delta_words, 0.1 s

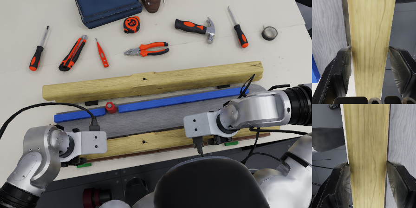R 137 561 99, -18 98 -4, -14 1 99, 43. L -188 562 51, 9 100 0, 15 -1 -99, 43. Camera 682, 0 95 30, 100 0 0

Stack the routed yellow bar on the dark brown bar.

R right 7 down 17 near 5 ccw 1 tipright 1 close 43 L right 7 down 16 near 5 tipnear 1 cw 1 close 43
